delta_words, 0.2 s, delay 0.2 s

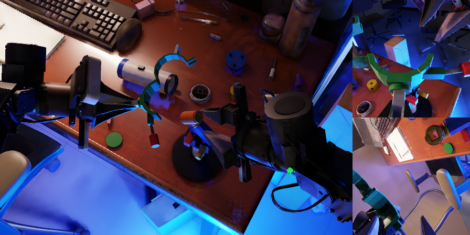R 37 576 303, -66 50 57, 10 80 -59, 40. L -101 580 345, 96 28 8, 5 12 -99, 10. Camera 879, -3 88 48, 100 3 0

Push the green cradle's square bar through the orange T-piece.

R left 4 up 15 near 6 tipaway 10 ccw 4 open 1 L right 30 up 32 near 32 tipaway 1 cw 6 tipright 1 close 10
